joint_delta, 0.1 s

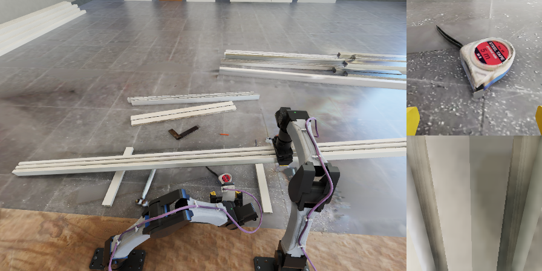R joints -2 116 118 -88 9 88, 395 -345 180, 6 -15 -99, -100 -2 -6, 64. L joints -73 136 91 -24 -61 -67, 284 -106 23, 89 10 -45, 12 -99 1, 92. Camera -123 -26 845, 69 4 -73, 5 -100 0

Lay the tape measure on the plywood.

R500500500500500500459 L495538563462436507501
